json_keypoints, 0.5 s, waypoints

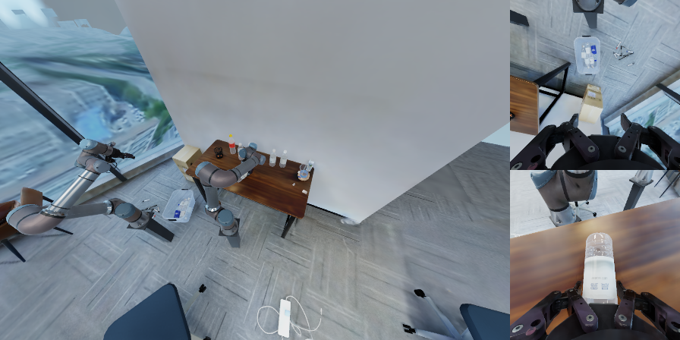R 456 -503 27, -30 24 -92, 63 78 0, 73. L 370 469 261, 48 0 -88, -2 100 -1, 87. Camera -422 -669 1125, 65 5 -76, 7 -100 0
{"right": {"points": [492.8, -532.3, 137.1, 427.2, -539.1, 26.6, 485.7, -466.9, 26.6]}, "left": {"points": [312.3, 469.7, 366.6, 369.3, 523.1, 260.9, 371.0, 415.9, 262.1]}}

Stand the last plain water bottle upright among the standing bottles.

{"right": {"points": [493.1, -531.8, 144.7, 444.1, -518.2, 34.2, 469.4, -487.0, 34.1]}, "left": {"points": [312.3, 469.7, 366.6, 369.3, 523.1, 260.9, 371.0, 415.8, 262.1]}}
